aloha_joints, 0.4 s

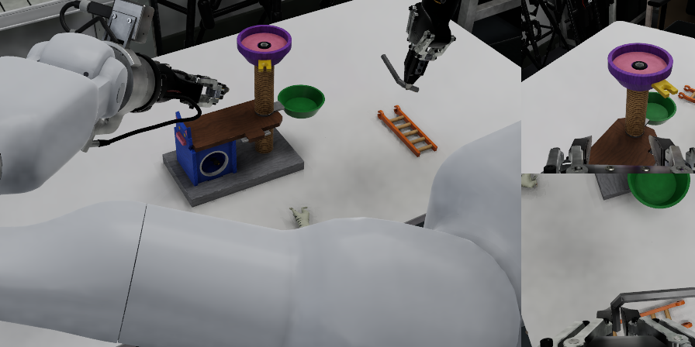R joints 83 63 -141 97 86 -18 -42, 489 -235 148, 9 18 -98, 93 -36 2, 9. L joints -54 -35 99 -101 -91 10 19, 570 64 204, 42 -73 -53, -87 -50 0, 54. Camera -211 454 807, 64 -39 -66, -52 -85 0
[-0.950, -0.619, 1.723, -1.762, -1.582, 0.168, 0.338, 0.61, 1.455, 1.096, -2.462, 1.694, 1.509, -0.316, -0.736, 0.10]

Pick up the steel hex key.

[-0.802, -0.771, 1.667, -1.707, -1.612, 0.082, 0.218, 0.59, 1.461, 0.891, -2.335, 1.675, 1.650, -0.184, -0.685, 0.00]
